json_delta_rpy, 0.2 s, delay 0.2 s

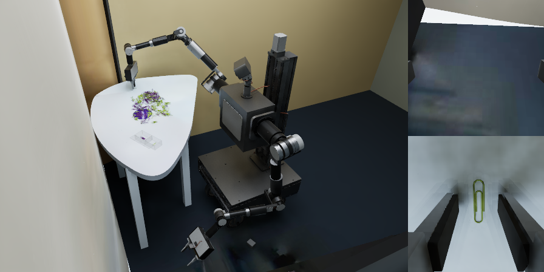R 555 -736 18, 1 0 -100, -53 -85 0, 25. L 633 398 -470, 73 -1 -68, 0 -100 2, 82. Base. Head -31 33. Camera 954 1304 1114, -34 -72 -61, -90 43 0

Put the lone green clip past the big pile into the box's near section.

{"right": {"position": {"x": 0.9, "y": -1.5, "z": -1.7}, "rotation": {"roll": -0.4, "pitch": -0.1, "yaw": -0.1}, "grip": 0.32}}
